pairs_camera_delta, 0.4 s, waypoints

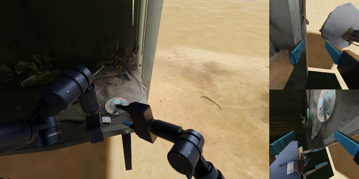R -57 115 577, -75 -12 65, 27 84 46, 91. L -147 194 549, 0 76 65, 29 62 -73, 48. Base. Head 14 41. Camera 563, 0 -76 -66

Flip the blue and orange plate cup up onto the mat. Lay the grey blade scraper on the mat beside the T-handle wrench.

R: position x=+0 y=+0 z=+0 rotation rx=+0.0 ry=+0.0 rz=-0.1 grip=-1 | L: grip=-1 | base forward=+19 left=+5 turn_left=-1.0 | head pan=+0.0 tilt=-0.2
